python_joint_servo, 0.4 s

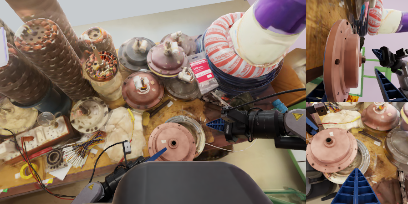R joints -16 -97 32 -115 46 -40 12, 316 -215 146, 18 68 -71, 97 -26 0, 0. L joints 25 29 -36 -118 -61 -21 -60, 218 -31 88, 58 -80 -14, 8 -11 99, 78. Camera 136 5 808, 38 0 -92, 0 -100 0
right.servo_j([-0.283, -1.692, 0.565, -2.010, 0.808, -0.699, 0.215])
right.gripper.move(0.000)
left.servo_j([0.440, 0.509, -0.629, -2.054, -1.071, -0.370, -1.055])
left.gripper.move(0.078)

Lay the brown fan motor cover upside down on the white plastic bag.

left.servo_j([0.508, 0.359, -0.511, -1.969, -0.931, -0.628, -0.870])
left.gripper.move(0.051)
